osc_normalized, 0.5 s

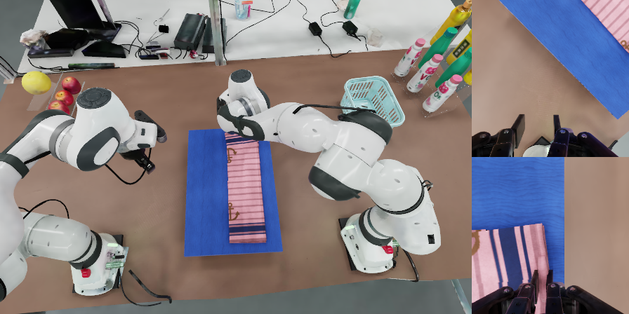R 458 -69 109, 3 0 -100, 100 -1 3, 12. L 205 261 331, 0 0 -100, -72 -69 0, 40. Camera -193 -24 1134, 45 -1 -89, -7 -100 -2

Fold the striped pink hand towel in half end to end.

[-0.188, 0.002, 0.513, -0.003, -0.121, 0.001, 0.99, 0.000, 0.000, 0.000, 0.000, 0.000, 0.000, 0.10]
